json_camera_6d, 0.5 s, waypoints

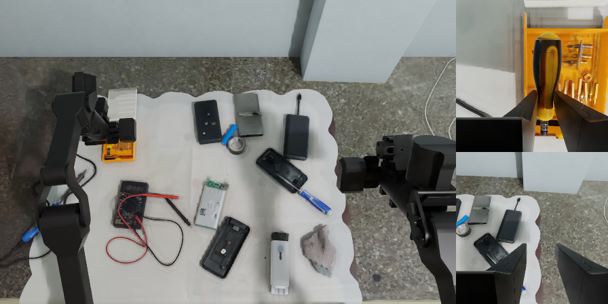R 288 11 697, 0 -40 92, 100 -3 -1, 27. L -335 -31 1007, -1 28 96, 100 -7 3, 13. Camera 924, 0 -45 -89
{"right": {"position": [0.288, 0.011, 0.697], "rotation": [-0.032, -0.915, -0.401, 0.999, -0.030, -0.011], "gripper": 0.027}, "left": {"position": [-0.335, -0.031, 1.007], "rotation": [-0.074, -0.958, 0.278, 0.997, -0.068, 0.032], "gripper": 0.013}}

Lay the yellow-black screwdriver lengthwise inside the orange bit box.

{"right": {"position": [0.288, 0.011, 0.697], "rotation": [-0.032, -0.916, -0.401, 0.999, -0.030, -0.012], "gripper": 0.027}, "left": {"position": [-0.335, -0.022, 1.022], "rotation": [-0.078, -0.958, 0.277, 0.997, -0.073, 0.030], "gripper": 0.000}}
